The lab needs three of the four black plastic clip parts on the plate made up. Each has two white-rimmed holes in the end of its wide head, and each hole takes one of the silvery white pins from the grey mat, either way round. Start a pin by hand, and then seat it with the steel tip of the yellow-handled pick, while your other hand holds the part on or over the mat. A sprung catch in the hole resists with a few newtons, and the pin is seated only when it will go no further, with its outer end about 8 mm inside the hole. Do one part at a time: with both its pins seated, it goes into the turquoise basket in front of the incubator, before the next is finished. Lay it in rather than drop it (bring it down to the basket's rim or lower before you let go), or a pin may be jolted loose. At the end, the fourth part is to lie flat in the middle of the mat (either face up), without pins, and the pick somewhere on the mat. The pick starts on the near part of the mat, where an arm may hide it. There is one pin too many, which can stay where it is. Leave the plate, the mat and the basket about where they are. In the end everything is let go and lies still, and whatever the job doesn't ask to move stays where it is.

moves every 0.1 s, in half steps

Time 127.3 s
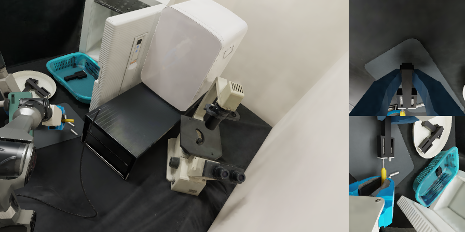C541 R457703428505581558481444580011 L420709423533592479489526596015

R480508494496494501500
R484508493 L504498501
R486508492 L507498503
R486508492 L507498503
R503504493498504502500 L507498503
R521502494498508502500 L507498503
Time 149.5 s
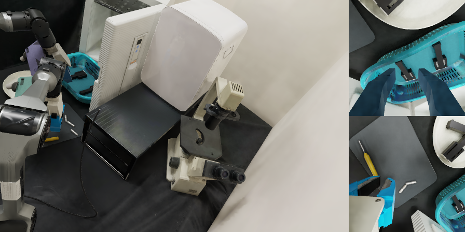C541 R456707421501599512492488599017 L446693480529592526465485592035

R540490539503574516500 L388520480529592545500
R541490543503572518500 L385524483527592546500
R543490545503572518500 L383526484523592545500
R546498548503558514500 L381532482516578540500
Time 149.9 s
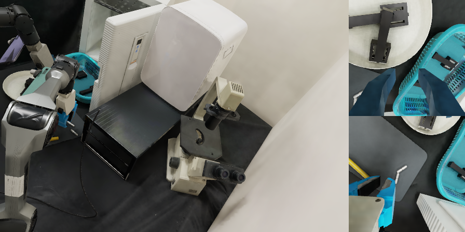C541 R462707429498599514531487594017 L429696475522594524519471594035

R550504551504546511500 L376540479509564537500
R537516534499526506500 L404546486501538528500
R521522516496514503500 L436548494496518521500
R509514506498506502500 L465534500496506513500
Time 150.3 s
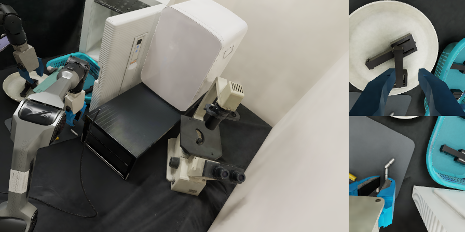C541 R466710434497599514545489589017 L417701473516596521543474586035

R507504503 L478522502498500509500
R505496503 L482518503499500506500
R507496503 L482518503499498506500
R508496500 L482518503499498506500
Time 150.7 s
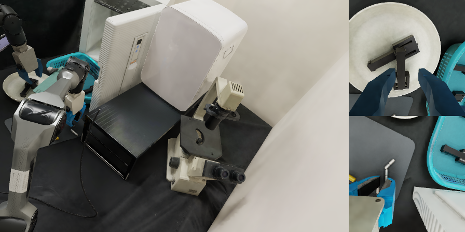C541 R466711434496599514545489588017 L416701472515597520544475586035

R508496500 L485516505499498506500
R508496500 L485514505
R508496500 L485514505
R508496500 L485514505
R506496501 L485514505
R504494501 L485514505
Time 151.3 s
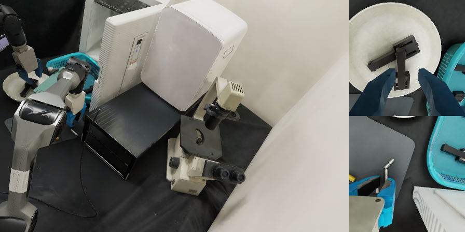C541 R466711434496599514546489588017 L416702472515597520544475586035

R504494501 L485514505
R504496501 L487512505
R504494501 L493510503
R504494501 L496506503
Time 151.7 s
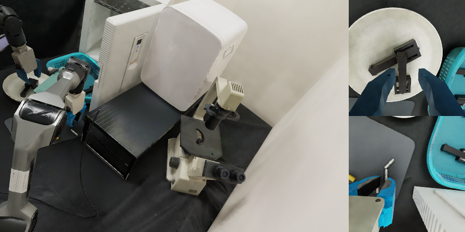C541 R466711434496599514546489588017 L414703473513597520544476586035

R504494501 L498504500
R504496501
R504494501
R504496501
R504496501
R509498502500500498500 L498510500498500502500
R511502504 L498518500496500503500
R511512504496500499500 L498526502495500505500
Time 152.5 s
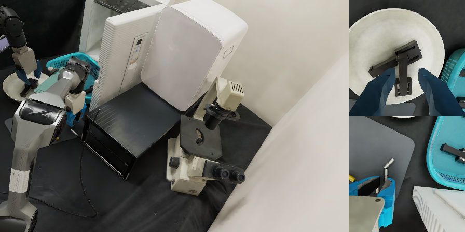C541 R467711434496599514546489588017 L414704473512597519544478587035

R511518502 L498528502495500505500
R510520500494500499500 L500526502495500505500
R507514497 L503516504
R508512499 L503512504
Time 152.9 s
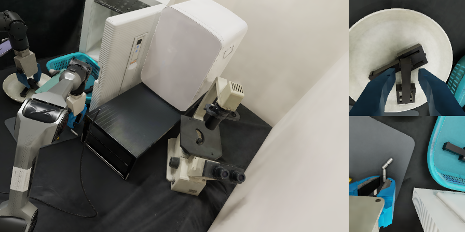C541 R467714434496599512546491588017 L413709473509598516545482588035

R508512499496498499500 L505510503
R508510499 L505508503
R506510499 L502510502
R506506497 L502508502
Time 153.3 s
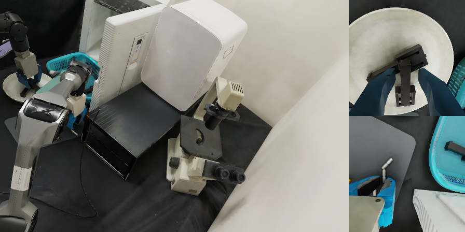C541 R467716434496599511546493589017 L413710473509598516545481588035

R506504499 L502506502
R506504499
R504504497
R504506497
R504506497
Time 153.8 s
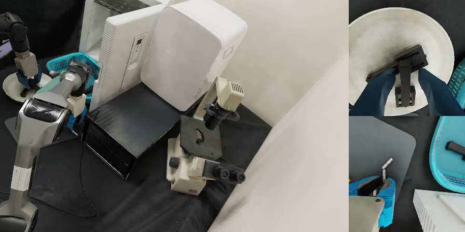C541 R467716434496599510546493589017 L414710473509598516545481588035

R502506498
R504504497
R504504497
R502504498
R502504498
R502504498
R504504497
R504504497
R504504497
R504504497
R502504498
R502504498
R502504500
R504504497
R504504499498498500495 L502500500500500500495
